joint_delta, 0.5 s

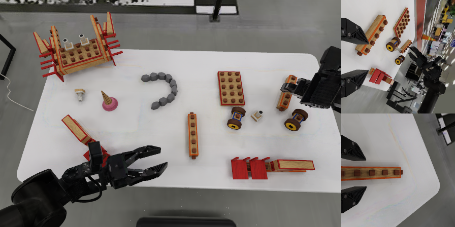R joints -42 -39 34 -72 -97 44 -58, 595 -371 69, 45 -22 -87, -43 -90 1, 51. L joints 152 106 100 -107 64 -24 -27, 325 116 119, 34 -91 -24, -85 -40 34, 51. Camera 213 86 740, 39 1 -92, 2 -100 0

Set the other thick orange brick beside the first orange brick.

R484523517558539490544501 L500500500500500500500501
